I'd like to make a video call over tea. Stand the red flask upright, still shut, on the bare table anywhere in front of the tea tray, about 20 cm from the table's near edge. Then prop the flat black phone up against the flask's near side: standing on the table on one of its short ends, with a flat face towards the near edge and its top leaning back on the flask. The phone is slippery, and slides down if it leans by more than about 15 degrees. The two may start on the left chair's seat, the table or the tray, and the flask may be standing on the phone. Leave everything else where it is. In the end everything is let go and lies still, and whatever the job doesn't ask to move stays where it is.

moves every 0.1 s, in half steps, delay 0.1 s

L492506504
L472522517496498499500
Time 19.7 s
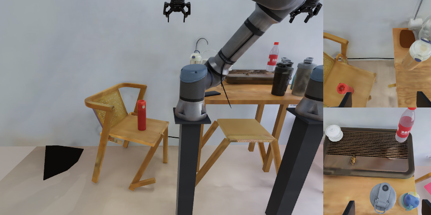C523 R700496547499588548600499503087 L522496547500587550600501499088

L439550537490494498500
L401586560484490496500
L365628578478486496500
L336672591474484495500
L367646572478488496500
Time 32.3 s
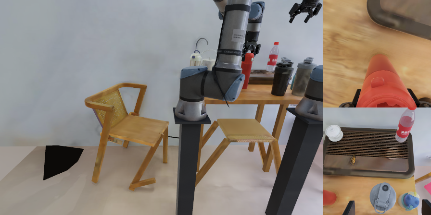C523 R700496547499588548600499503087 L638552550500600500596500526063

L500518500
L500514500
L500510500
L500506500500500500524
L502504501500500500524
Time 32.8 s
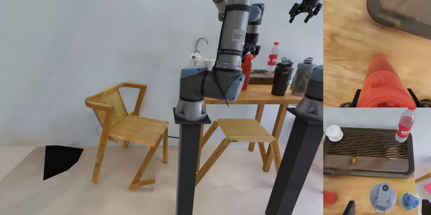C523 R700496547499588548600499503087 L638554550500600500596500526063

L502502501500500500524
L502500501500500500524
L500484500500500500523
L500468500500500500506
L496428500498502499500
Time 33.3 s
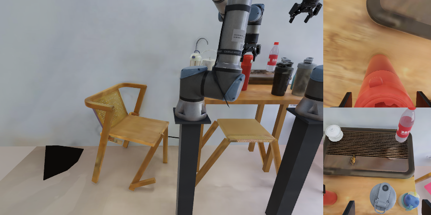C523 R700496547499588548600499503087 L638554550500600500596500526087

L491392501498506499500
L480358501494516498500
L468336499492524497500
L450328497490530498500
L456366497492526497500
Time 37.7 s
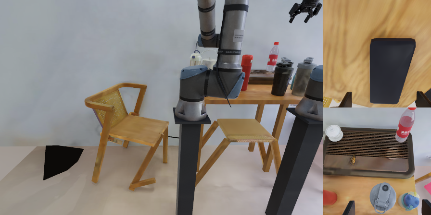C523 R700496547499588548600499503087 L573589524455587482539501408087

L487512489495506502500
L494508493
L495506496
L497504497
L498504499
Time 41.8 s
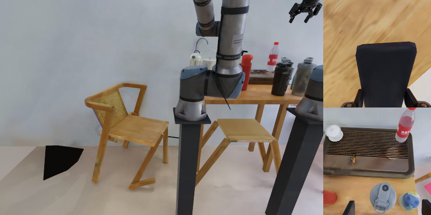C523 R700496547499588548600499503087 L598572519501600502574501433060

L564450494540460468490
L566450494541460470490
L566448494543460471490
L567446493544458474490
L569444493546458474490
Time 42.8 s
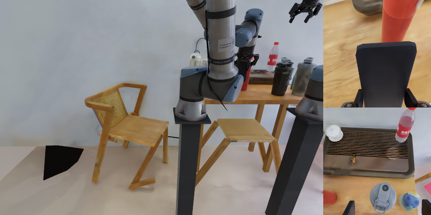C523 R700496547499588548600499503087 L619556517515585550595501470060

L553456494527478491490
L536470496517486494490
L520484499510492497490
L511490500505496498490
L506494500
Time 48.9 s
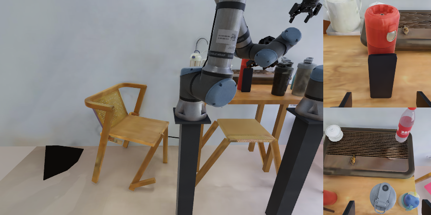C523 R700496547499588548600499503087 L637558521500561579600500499087

hold
hold
hold
hold
hold
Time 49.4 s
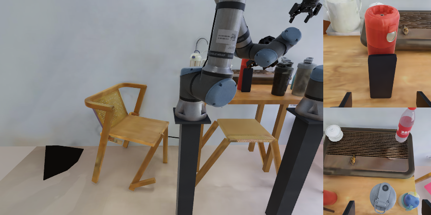C523 R700496547499588548600499503087 L637558521500561579600500499087

hold
hold
hold
hold
hold
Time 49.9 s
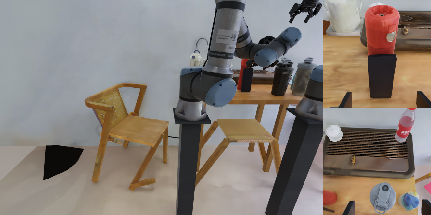C523 R700496547499588548600499503087 L638558521500561579600500499087

done
